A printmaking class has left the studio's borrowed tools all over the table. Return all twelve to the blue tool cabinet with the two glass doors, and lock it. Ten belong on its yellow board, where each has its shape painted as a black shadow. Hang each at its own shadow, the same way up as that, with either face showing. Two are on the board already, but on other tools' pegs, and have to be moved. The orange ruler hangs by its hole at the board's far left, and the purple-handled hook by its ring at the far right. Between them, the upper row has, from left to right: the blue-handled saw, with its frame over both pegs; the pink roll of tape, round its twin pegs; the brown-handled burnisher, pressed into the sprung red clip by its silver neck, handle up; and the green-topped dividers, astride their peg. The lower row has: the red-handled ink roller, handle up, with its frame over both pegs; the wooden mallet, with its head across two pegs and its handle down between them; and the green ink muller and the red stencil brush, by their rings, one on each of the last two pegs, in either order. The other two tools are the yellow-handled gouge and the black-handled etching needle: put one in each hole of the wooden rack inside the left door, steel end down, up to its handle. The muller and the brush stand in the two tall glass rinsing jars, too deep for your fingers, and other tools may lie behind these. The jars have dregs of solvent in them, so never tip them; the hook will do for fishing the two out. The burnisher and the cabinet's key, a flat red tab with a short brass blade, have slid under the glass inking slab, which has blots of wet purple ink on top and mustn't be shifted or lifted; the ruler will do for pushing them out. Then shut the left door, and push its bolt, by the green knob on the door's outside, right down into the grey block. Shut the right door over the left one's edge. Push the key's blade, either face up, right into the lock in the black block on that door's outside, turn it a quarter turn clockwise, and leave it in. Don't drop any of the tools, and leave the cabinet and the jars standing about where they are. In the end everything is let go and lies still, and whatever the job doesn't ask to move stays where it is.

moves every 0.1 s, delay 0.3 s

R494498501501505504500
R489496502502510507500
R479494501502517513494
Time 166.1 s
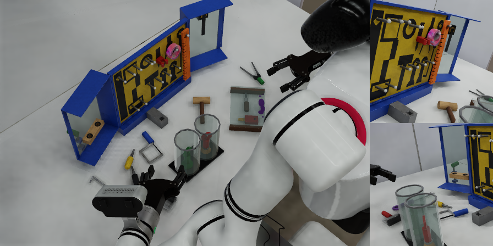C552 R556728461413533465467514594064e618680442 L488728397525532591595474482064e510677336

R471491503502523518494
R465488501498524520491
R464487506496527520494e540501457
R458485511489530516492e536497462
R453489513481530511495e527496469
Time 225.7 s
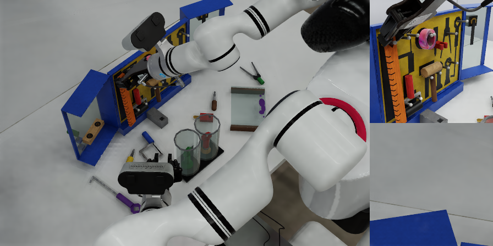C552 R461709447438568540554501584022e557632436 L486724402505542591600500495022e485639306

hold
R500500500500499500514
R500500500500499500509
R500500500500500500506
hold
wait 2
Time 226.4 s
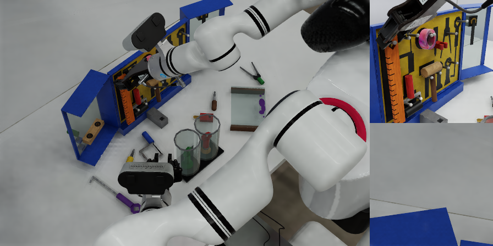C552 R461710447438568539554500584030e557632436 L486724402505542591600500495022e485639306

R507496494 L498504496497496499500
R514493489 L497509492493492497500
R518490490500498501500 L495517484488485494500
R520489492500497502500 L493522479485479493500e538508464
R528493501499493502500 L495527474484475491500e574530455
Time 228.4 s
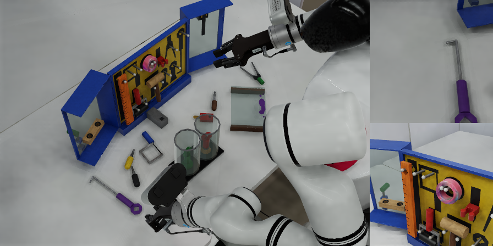C552 R523713470412547501502501600030e638648473 L479748380452579538563500578022e558671313

R525511505498497503500e505524468
R510506498
R503502499 Le491498491
Le492499492
hold
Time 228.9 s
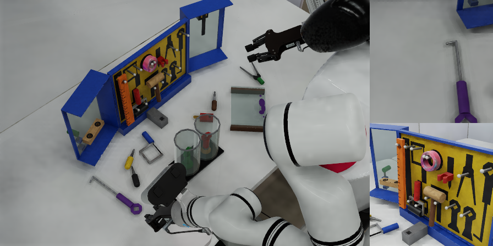C552 R540721478410543495495500600030e654662452 L479748380452579539563500578022e556670311

hold
hold
L493499506
L486498512
L477498520
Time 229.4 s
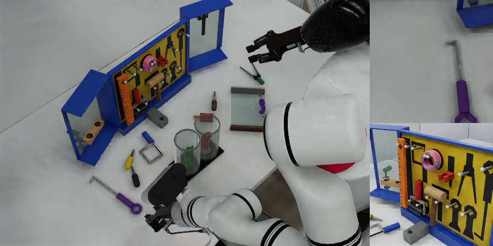C552 R540721477410542495494500600030e654663452 L479748380452579538563500578022e552671310

L472499525e454513506
L475502525e454509504
L477506518
L485512511
L491514509
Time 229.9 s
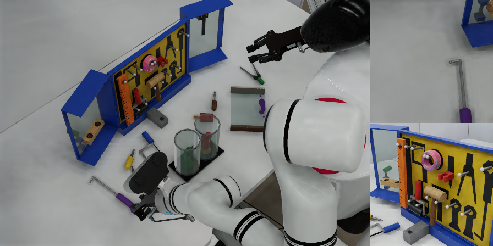C552 R540721477410542495494500600030e654663452 L468748389452579539563500578022e541675313

L495515507e484500501
L496514505e483499499
L494512502
L496512502
L498506503
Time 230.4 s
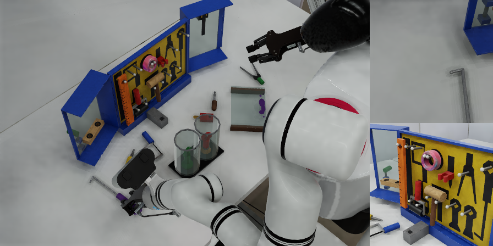C552 R540721477410542495494500600030e654663452 L463756393452579539563500578022e531677316

L499501502e495499498
L499500501501499500477e493498496
L499500499500500500477
L499500498500500500488
L499500499500500500488
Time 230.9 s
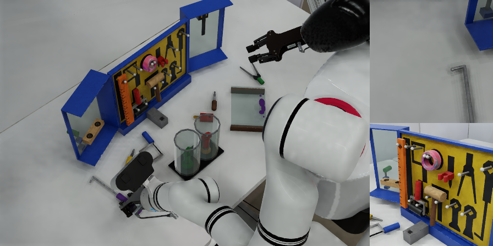C552 R540721477410542495494500600030e654663452 L462758394452579539562499578013e528677317

L500500499500500500488
hold
hold
hold
hold
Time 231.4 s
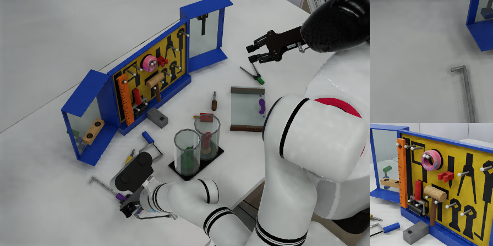C552 R540721477410542495494500600030e655663451 L462758393452579539563500578013e527677316

R499503491 L500491500
R499507482 L500482500
R499514466500501500500 L502475502505495494490
R499518458 L505473503510491488490
R499520451 L509465507514487482490e482489485
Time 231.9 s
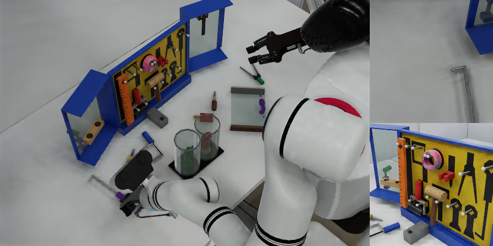C552 R540722474410542495494500600030e655664448 L462754394452578539563500578013e526676315

R499520452499502501500 L514460510517484477490e482490487
R499520450e498515449 L516458515516484477490
R498520450499503501500 L519460516515484475490
R497518451 L521460519514485474490
R498518454498502501500 L520461518512484473490
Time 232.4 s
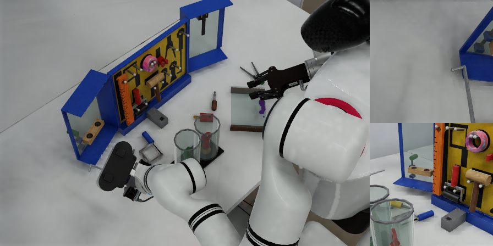C552 R540733450409542497496500600030e656670431 L467736398468581549533461586013e519673311

R498513467 L522462520511485473490
R498508475 L522463521510486473490
R499504489 L522465521508486472490
R499501496 L522466520507486471490
L522468520505486471490
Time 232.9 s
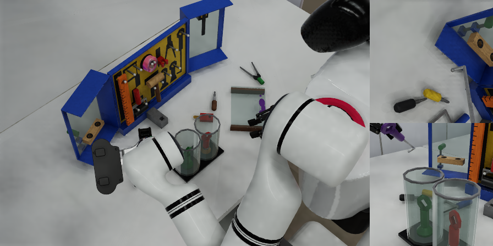C552 R539740430409541499498499600030e652673411 L478716407492579561478439576013e511672316

L521470519503487470490
L520474519502488470490
L519478517501488470490
Re504499507 L517486515500489472490
Re504499508 L515493513499491474490
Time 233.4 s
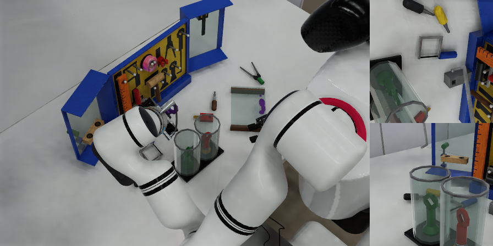C552 R539741429409541499499500600030e651673409 L489700416517572568428462558013e502671325

L510501508498493479490
L506505505499496485490
L504503503500498493490
L502500502
hold
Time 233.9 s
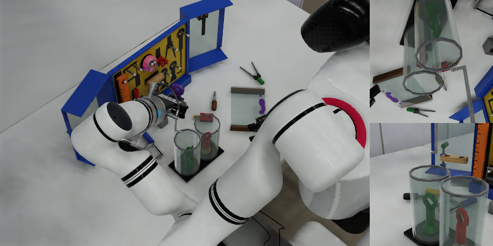C552 R539741429409541499498500600030e652673410 L494698421534563570411499545013e500671331

hold
hold
hold
L500503501500504500490
L500505501500509500490
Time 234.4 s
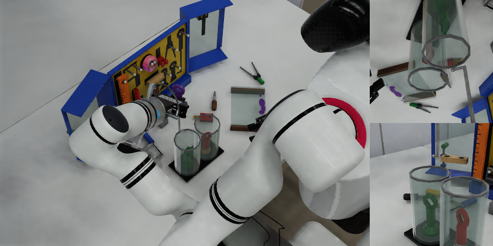C552 R539741429409541499499500600030e652673410 L495698421535562570410499545013e500671332

L501506501500511500490
L501507501500511500490
L500512501500508500490
L499516502500505500490
L499517501
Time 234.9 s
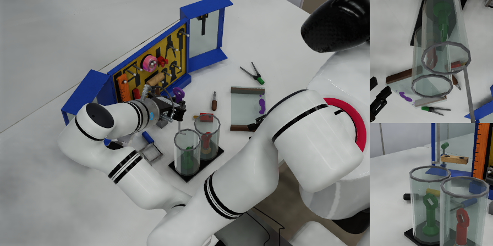C552 R539741429409541499499500600030e652673410 L495702421544562565418500557013e496669335

L499515501
L500513501
L501511500
L501510500
L500511500
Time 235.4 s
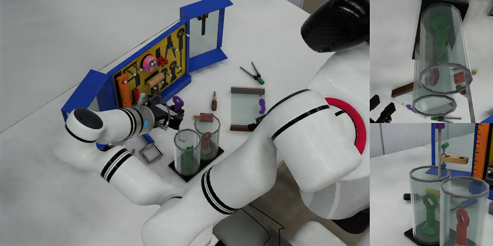C552 R539741429409541499499500600030e652673410 L494710422547562563420499560013e495669337

L500511500
L500510500
L502509499
L503509499
L505505497
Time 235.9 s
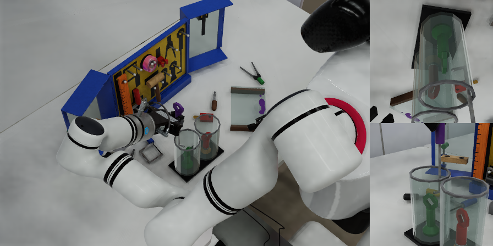C552 R539741429409541499498500600030e652673410 L495715422547562563420499560013e497670337

L508501495
L509499494
L508498494
L505494497
L502491499
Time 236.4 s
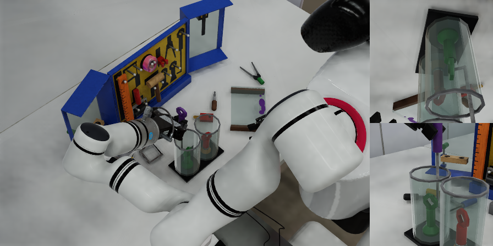C552 R539741429409541499498500600030e652673410 L497716420547562563420499560013e499671336

L500490500
L499490500
L500493501
L500497501
hold
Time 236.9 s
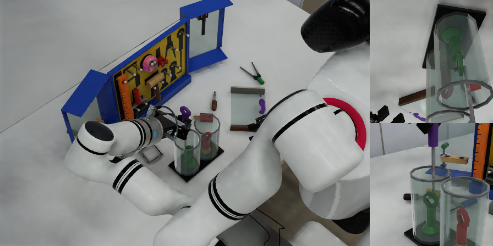C552 R539741429409541499498500600030e652673410 L498713419547562563420500560013e500672334

hold
hold
hold
hold
hold
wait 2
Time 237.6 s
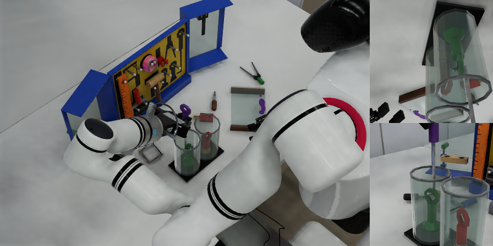C552 R539741429409541499498500600030e652673411 L498712420547562563420500560013e499671334

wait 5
R495493504500503500500 L500493500
R490486509500505500500 L500487500
R481477515500507501500 L500480500
R474472521500509501500 L500475500
R467472520501509502500 L499472500
R466478519503509501500 L499471499
R471486513502507501500 L500471499
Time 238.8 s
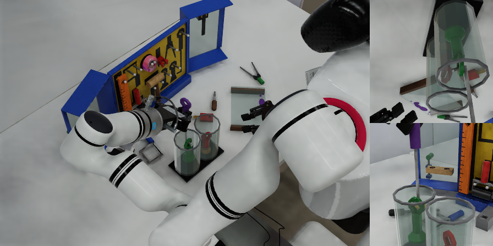C552 R531731435409540508509503600030e652674414 L499704420547562563420500560013e497669334

R477492509502505502500 L500471500
R487498503 L499472500
R495498500e496502504 L499473500
Re500500508 L499479503500499501490
L499484507501498501490
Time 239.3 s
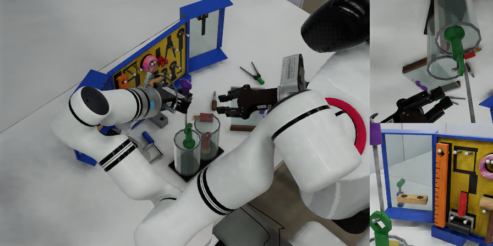C552 R518725440409537519520500598030e646678425 L499689420547562563420500560013e491665335

L497492514501494501490
L495497521500491500490
L495500526500489500490
L495500529500487501490
L496500530501487501490
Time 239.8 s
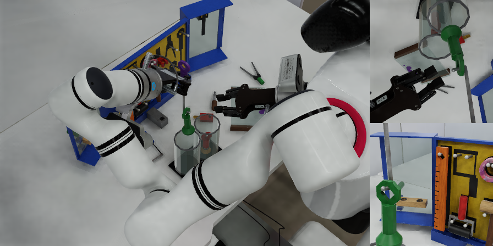C552 R518725440409537519520500598030e645678426 L497682425541562567415500553013e489663338

L496500531501488500490
L496500528500488500490
L496500526501489501490
L497500520501492501490
L498500514500495500490
